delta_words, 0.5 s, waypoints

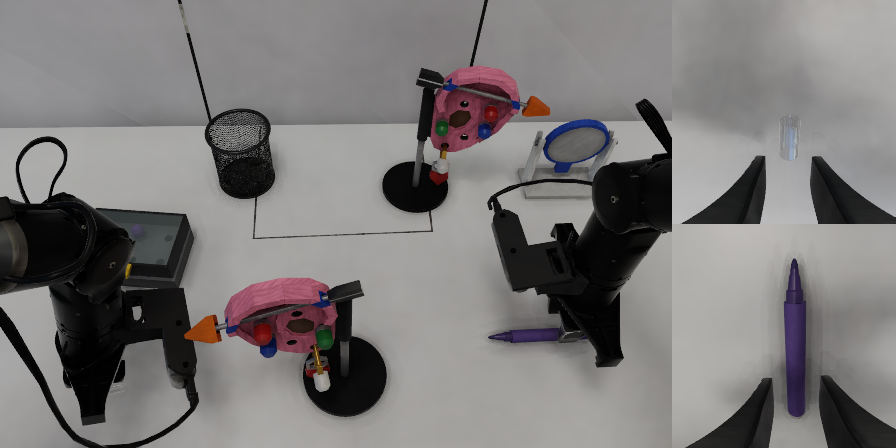R 253 583 316, 0 100 1, -4 -1 100, 29. L -263 577 254, -25 97 -6, 26 1 -97, 28. Camera 623, -1 78 62, 100 1 0

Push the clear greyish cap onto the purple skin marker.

R down 26 away 1 tipaway 0 close 1 L right 5 down 27 cw 1 close 1
